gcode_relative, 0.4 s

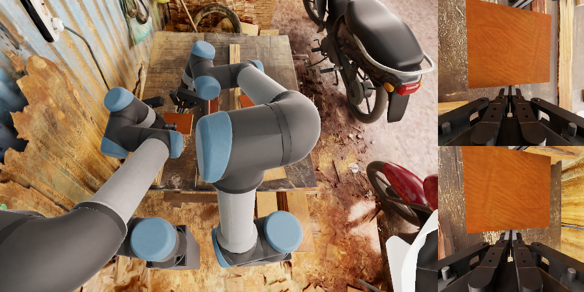R 508 132 157, -12 39 -91, 11 92 37, 1. L 380 163 159, 11 -38 -92, -10 -92 37, 1. Camera -100 9 947, 47 -3 -88, -5 -100 1

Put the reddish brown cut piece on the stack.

T1 G91 G1 X-62.0 Y61.9 Z0.4 A0.4 B0.0 C-1.3 S0.0
T2 G91 G1 X-60.4 Y64.1 Z0.4 A0.1 B0.5 C-1.6 S0.0
